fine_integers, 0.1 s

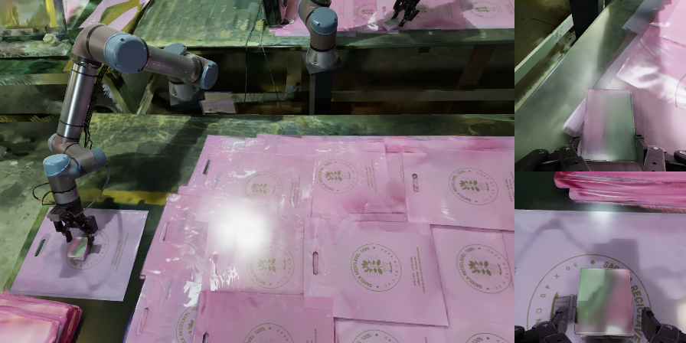R 680 -770 26, 47 -15 -87, -30 -95 0, 78. L -138 760 18, 9 -48 -87, -98 -19 0, 57. Camera 1352 -143 1147, -58 3 -82, 20 97 -11
68044,-77043,2592,29303,-4479,7646,7805,-13810,76025,1784,21361,-17556,5568,5740

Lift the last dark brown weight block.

67950,-77029,2481,29308,-4478,7621,7797,-13886,76142,1893,21380,-17557,5559,1673
